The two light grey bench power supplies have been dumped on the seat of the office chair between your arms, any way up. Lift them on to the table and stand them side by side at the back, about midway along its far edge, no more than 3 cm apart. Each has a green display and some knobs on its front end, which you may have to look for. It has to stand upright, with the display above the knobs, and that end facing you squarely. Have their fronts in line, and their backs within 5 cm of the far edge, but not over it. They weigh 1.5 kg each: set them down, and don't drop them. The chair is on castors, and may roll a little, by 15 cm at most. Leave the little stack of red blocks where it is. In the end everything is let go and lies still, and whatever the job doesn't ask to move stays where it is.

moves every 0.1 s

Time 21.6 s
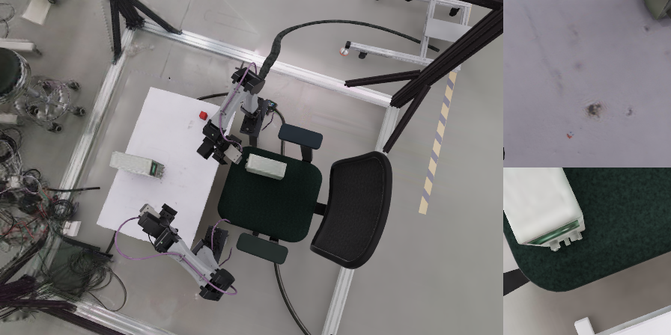C581 R479818310536591481444505418090 L392800241460586533560498580089

R561521497495462491500 L499485493503498501500
R553521500495469492500 L498485492503496502500
R537519501497481493500 L497484493503496502500
R527516500498489494500 L497484493503496503500
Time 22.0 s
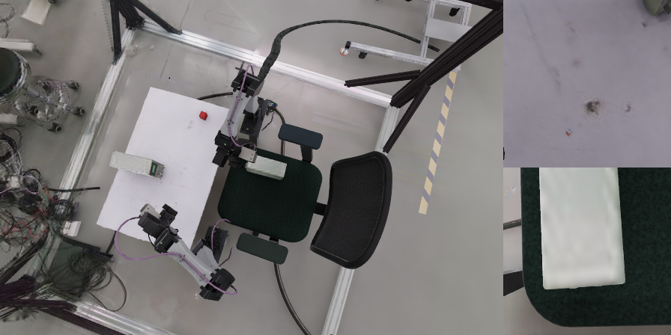C581 R493825310544589490471503404090 L393800241461586533561498579089

R517512499499495495500 L497485493503496503500
R514509500500497495500 L496485493503495503500
R511505502501499495500 L496485493503495502500
R511503504502499495500 L496485493503495502500
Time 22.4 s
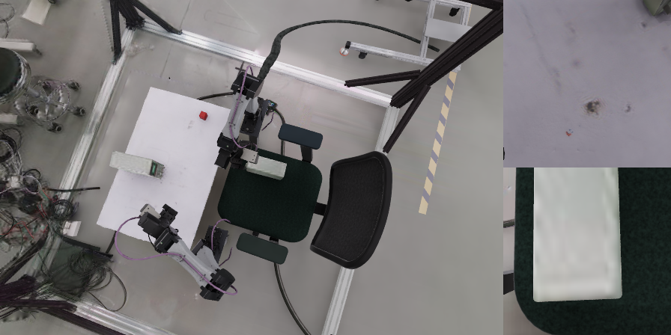C581 R495827308544589488474500403090 L393800241461586533561498579089

R510502505502499495500 L496485493503495502500
R511501506503499495500 L496486493503495502500
R510501506503499495500 L496486493503495502500
R510500507503499495500 L496486493503495502500
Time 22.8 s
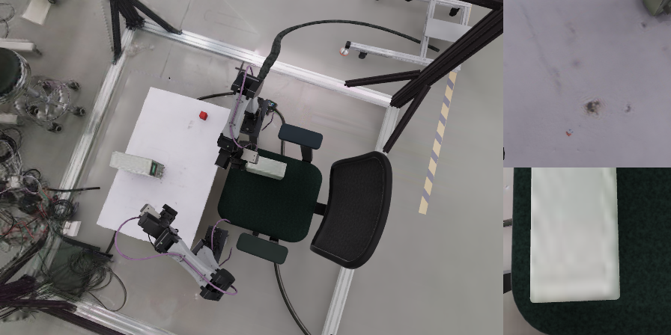C581 R495827308544589488474500403090 L393799241461586533561498579089

R510500507503500495500 L496486493503495502500
R510500507503500495500 L496486493503495502500
R510500507503500495500 L497487494503496502500
R510500507503499495500 L499491496502497501500
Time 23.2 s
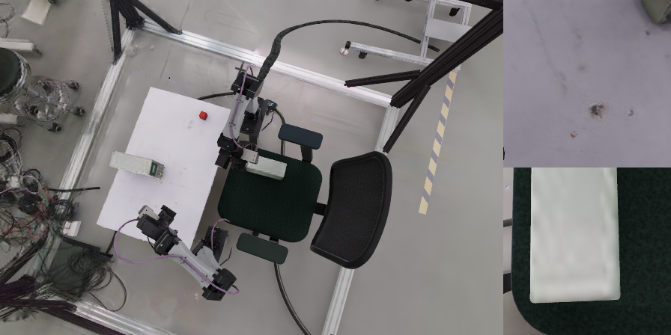C581 R495828308544589488474500403090 L392796240458584533559498580089

R510499507503500495500 L500497498
R509499506503500495500
R509499506503500495500
R508499506503500496500
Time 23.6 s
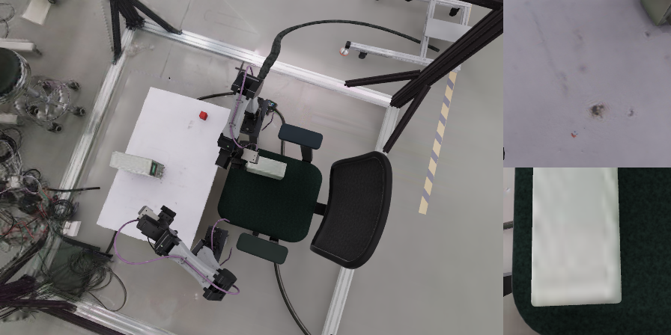C581 R496828308545589488474500403090 L392796239458584533559497581089

R508500506503500496500
R508500506504500496500
R508500506504500496500
R507499506503500496500
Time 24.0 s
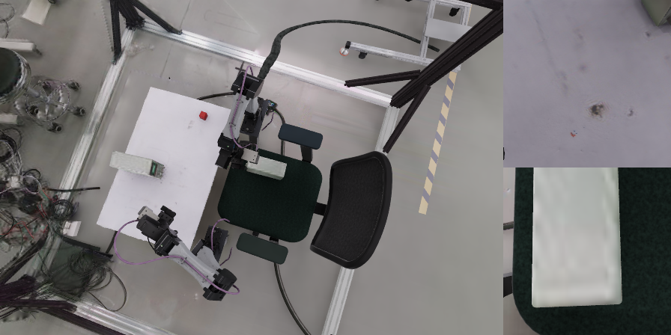C581 R496828308545589488474500403090 L392796239458584533558497581089

R507499506503500496500
R507499506503500496500
R507499506503500496500
R507499506503500496500
R507500506503500496500
R506500506503500497500
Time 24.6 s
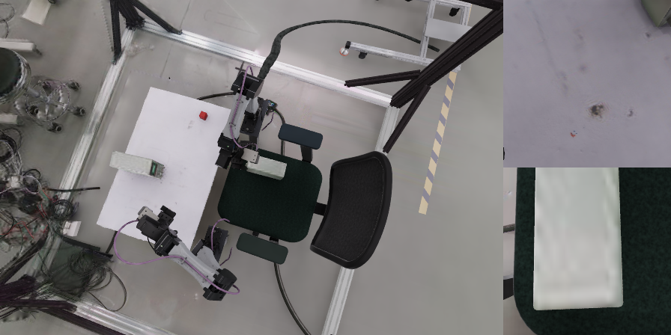C581 R496827308546588488474500403090 L392796239458584533558497581089

R505500506503500497500
R504500505503500498500
R504500505503499498500
R503501504503499498500
